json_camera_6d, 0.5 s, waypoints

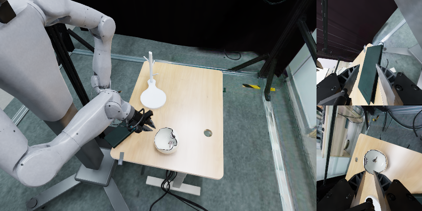R -26 109 875, 64 47 61, -75 56 35, 18. L -253 96 1050, 32 93 -16, -55 32 77, 43. Camera 953, 0 -60 -80
{"right": {"position": [-0.026, 0.109, 0.875], "rotation": [0.176, 0.677, -0.714, -0.751, 0.562, 0.348], "gripper": 0.018}, "left": {"position": [-0.253, 0.096, 1.050], "rotation": [-0.772, 0.158, -0.615, -0.550, 0.319, 0.772], "gripper": 0.043}}

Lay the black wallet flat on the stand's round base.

{"right": {"position": [-0.026, 0.109, 0.875], "rotation": [0.175, 0.678, -0.714, -0.752, 0.560, 0.348], "gripper": 0.018}, "left": {"position": [-0.278, 0.115, 1.070], "rotation": [-0.889, 0.178, -0.422, -0.345, 0.344, 0.873], "gripper": 0.043}}
